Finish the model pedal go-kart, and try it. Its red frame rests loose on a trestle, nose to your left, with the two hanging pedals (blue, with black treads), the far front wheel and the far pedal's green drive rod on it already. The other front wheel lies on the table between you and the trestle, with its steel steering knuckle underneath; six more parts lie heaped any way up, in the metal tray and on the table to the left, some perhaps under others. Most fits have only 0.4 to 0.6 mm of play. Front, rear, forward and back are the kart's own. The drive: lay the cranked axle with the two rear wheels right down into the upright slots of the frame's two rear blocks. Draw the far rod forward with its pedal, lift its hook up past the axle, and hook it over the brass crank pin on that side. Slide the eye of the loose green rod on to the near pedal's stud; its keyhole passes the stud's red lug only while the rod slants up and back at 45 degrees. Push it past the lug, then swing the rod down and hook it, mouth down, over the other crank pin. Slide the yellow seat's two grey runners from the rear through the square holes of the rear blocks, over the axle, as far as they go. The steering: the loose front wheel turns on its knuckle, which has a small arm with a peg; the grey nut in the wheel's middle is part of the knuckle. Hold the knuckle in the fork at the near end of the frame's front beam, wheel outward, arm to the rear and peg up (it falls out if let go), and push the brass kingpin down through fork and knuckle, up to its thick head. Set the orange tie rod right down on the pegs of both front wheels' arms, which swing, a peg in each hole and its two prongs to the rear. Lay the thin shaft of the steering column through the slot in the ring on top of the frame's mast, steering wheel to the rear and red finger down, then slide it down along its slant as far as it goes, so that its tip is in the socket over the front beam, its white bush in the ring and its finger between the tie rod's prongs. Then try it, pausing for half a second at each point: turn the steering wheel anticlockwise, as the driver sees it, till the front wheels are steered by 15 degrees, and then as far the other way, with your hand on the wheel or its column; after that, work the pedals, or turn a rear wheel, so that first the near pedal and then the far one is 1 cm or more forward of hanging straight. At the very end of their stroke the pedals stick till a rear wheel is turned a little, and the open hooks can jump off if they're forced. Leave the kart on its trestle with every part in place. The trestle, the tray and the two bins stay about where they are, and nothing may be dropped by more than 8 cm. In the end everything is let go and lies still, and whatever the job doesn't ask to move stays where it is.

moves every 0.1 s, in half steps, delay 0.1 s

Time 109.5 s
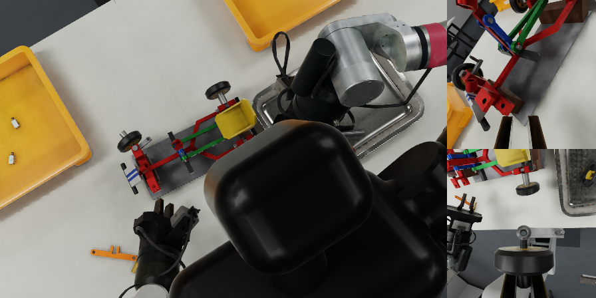C579 R529759304476590463592533520014e608704334 L467806282500552585577555467016e437737184

R480536546502542497490e508528488
R481544555502550497490e511534483
R485552560500556496490e511538479
R493558567502562494490e514540475
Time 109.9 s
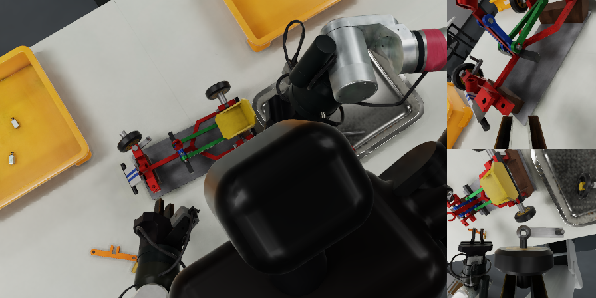C579 R526767316468591475595530487014e610710330 L467806282500552585577555467016e437737184

R501562572502568494490e514540471
R510566573502572494490e517540466
R523570572500572493490e517540463
R534570569502570494490e519538460
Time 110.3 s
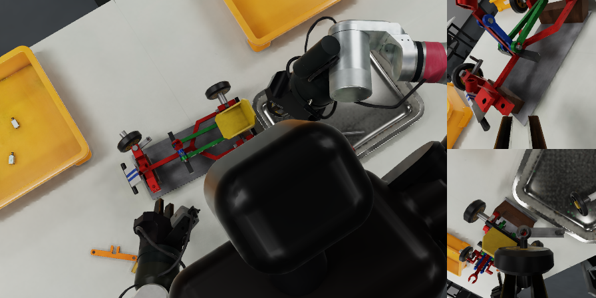C579 R528780331465593494577526442014e613718324 L467806282500552585577555467016e437737184

R545570567502570494490e521536456
R555570562503568495490e519532455
R562566555503564495490e519528455
R565560542503558495490e518524457
